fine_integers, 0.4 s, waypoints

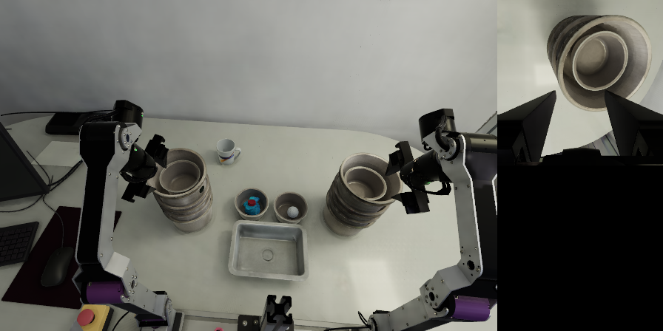R 315 -297 355, 33 1 -94, 93 15 33, 59. L 291 311 356, 35 -2 -94, -90 27 -34, 59. Camera -73 48 885, 62 4 -78, 8 -100 1
31506,-29713,35485,18694,21811,3343,5903,29113,31111,35604,-17206,22714,-3274,5882

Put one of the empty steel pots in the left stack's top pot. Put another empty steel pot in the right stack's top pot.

done
